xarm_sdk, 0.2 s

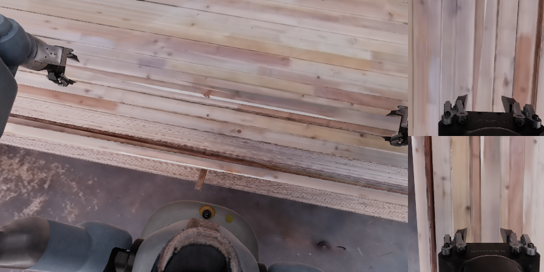R 467 -458 838, 27 0 -96, 96 0 27, 60. L 464 463 837, 28 0 -96, -96 -1 -28, 61. Camera 140 8 1628, 25 5 -97, 19 -98 0
right.set_servo_cartesian([467.3, -458.3, 838.4, 164.2, 0.1, 90.1])
right.set_gripper_position(495)
left.set_servo_cartesian([464.1, 462.9, 837.3, -164.0, -0.2, -89.6])
left.set_gripper_position(498)

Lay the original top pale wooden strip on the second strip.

right.set_servo_cartesian([475.4, -458.4, 838.2, 164.0, 0.0, 90.0])
right.set_gripper_position(500)
left.set_servo_cartesian([472.0, 462.9, 838.1, -163.9, -0.3, -89.6])
left.set_gripper_position(506)
